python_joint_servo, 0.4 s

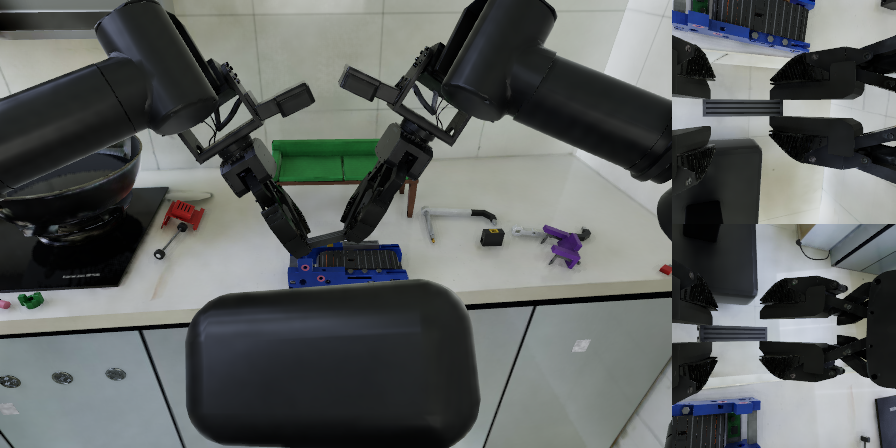R joints -122 -37 89 -91 -60 61 73, 447 -45 210, -12 53 -84, 99 0 -15, 16. L joints -122 32 -91 -90 62 63 -71, 440 28 194, -15 -49 -86, -99 0 17, 25. Camera -67 20 562, 83 -7 -55, -8 -100 0
right.servo_j([-2.131, -0.645, 1.557, -1.588, -1.049, 1.059, 1.279])
right.gripper.move(0.016)
left.servo_j([-2.134, 0.565, -1.592, -1.576, 1.086, 1.097, -1.247])
left.gripper.move(0.025)

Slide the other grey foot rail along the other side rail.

right.servo_j([-2.096, -0.787, 1.581, -1.618, -0.991, 0.938, 1.303])
right.gripper.move(0.000)
left.servo_j([-2.184, 0.570, -1.614, -1.534, 1.047, 1.081, -1.336])
left.gripper.move(0.026)
